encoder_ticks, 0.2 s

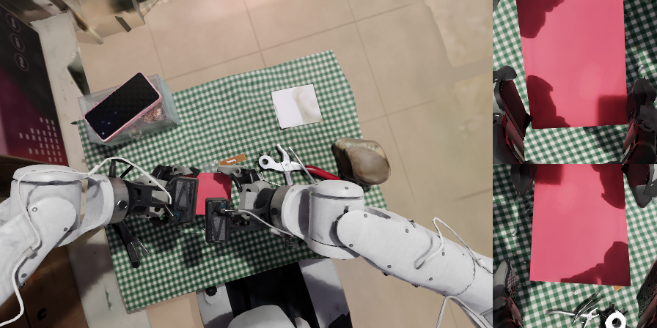R joints -70 -52 47 -114 -60 -24 43, 346 -3 145, 30 72 -63, 95 -31 11, 115. L joints 4 -52 17 -87 53 -48 -2, 368 60 145, -18 -59 -78, -93 37 -6, 92. Camera 374 -71 683, 3 0 -100, -29 -96 -1
1246,1459,2581,748,1365,1778,2541,115,2097,1461,2245,1058,2647,1506,2021,92

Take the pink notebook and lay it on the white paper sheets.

1247,1449,2574,760,1355,1778,2533,111,2097,1461,2245,1058,2647,1506,2021,79
